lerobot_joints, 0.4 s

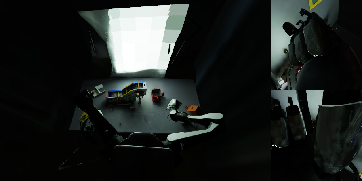R joints -41 -42 30 -86 -52 -9, 346 -318 104, -5 -52 -86, -97 -19 17, 56, tips 28 111 75, 30 31 81, 27 73 8, 43 70 -3, 56 69 -17. L joints 90 -44 21 102 88 -96, 199 364 56, 10 -15 -98, 81 59 -1, 38, tips 26 -101 81, 27 -37 83, 22 -72 16, 38 -71 6, 54 -70 -5. Camera -198 31 1221, 54 4 -84, 9 -100 2
{"right_j1.pos": -40.7, "right_j2.pos": -41.9, "right_j3.pos": 30.0, "right_j4.pos": -85.6, "right_j5.pos": -52.2, "right_j6.pos": -9.4, "right_grip.pos": 59, "right_thumb_x.pos": 28.3, "right_thumb_y.pos": 111.3, "right_thumb_z.pos": 75.5, "right_index_x.pos": 30.4, "right_index_y.pos": 30.9, "right_index_z.pos": 81.4, "right_middle_x.pos": 26.7, "right_middle_y.pos": 73.3, "right_middle_z.pos": 8.0, "right_ring_x.pos": 42.9, "right_ring_y.pos": 70.4, "right_ring_z.pos": -3.3, "right_little_x.pos": 56.1, "right_little_y.pos": 69.2, "right_little_z.pos": -17.3, "left_j1.pos": 90.5, "left_j2.pos": -44.2, "left_j3.pos": 20.7, "left_j4.pos": 102.4, "left_j5.pos": 87.6, "left_j6.pos": -96.5, "left_grip.pos": 40, "left_thumb_x.pos": 26.1, "left_thumb_y.pos": -100.8, "left_thumb_z.pos": 80.7, "left_index_x.pos": 26.7, "left_index_y.pos": -36.5, "left_index_z.pos": 83.1, "left_middle_x.pos": 21.6, "left_middle_y.pos": -72.1, "left_middle_z.pos": 16.5, "left_ring_x.pos": 37.6, "left_ring_y.pos": -71.4, "left_ring_z.pos": 6.0, "left_little_x.pos": 54.3, "left_little_y.pos": -69.7, "left_little_z.pos": -5.2}

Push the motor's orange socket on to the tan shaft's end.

{"right_j1.pos": -49.4, "right_j2.pos": -42.7, "right_j3.pos": 34.9, "right_j4.pos": -86.7, "right_j5.pos": -55.8, "right_j6.pos": 3.2, "right_grip.pos": 71, "right_thumb_x.pos": 28.0, "right_thumb_y.pos": 113.3, "right_thumb_z.pos": 75.6, "right_index_x.pos": 30.1, "right_index_y.pos": 29.4, "right_index_z.pos": 81.6, "right_middle_x.pos": 26.7, "right_middle_y.pos": 73.3, "right_middle_z.pos": 8.0, "right_ring_x.pos": 42.9, "right_ring_y.pos": 70.4, "right_ring_z.pos": -3.4, "right_little_x.pos": 56.1, "right_little_y.pos": 69.2, "right_little_z.pos": -17.3, "left_j1.pos": 90.5, "left_j2.pos": -44.2, "left_j3.pos": 20.7, "left_j4.pos": 102.4, "left_j5.pos": 87.6, "left_j6.pos": -96.5, "left_grip.pos": 39, "left_thumb_x.pos": 26.1, "left_thumb_y.pos": -100.9, "left_thumb_z.pos": 80.7, "left_index_x.pos": 26.7, "left_index_y.pos": -37.0, "left_index_z.pos": 82.9, "left_middle_x.pos": 21.6, "left_middle_y.pos": -72.1, "left_middle_z.pos": 16.4, "left_ring_x.pos": 37.5, "left_ring_y.pos": -71.4, "left_ring_z.pos": 6.0, "left_little_x.pos": 54.3, "left_little_y.pos": -69.7, "left_little_z.pos": -5.3}
